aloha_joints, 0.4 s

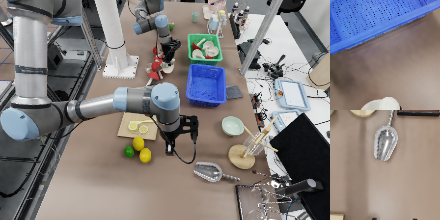R joints 101 -96 110 -107 131 -8, 434 -835 332, 10 -6 -99, -1 -100 5, 52. L joints -21 -149 -86 -90 -94 -46, 404 -116 154, 22 -13 -97, -52 -85 0, 20. Camera 420 -1130 1011, -3 57 -82, 100 6 1
[-0.368, -2.606, -1.497, -1.563, -1.635, -0.795, 0.23, 1.758, -1.667, 1.928, -1.860, 2.295, -0.146, 0.59]

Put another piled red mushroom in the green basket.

[-0.369, -2.606, -1.500, -1.562, -1.636, -0.795, 0.00, 1.758, -1.667, 1.928, -1.860, 2.295, -0.146, 0.59]
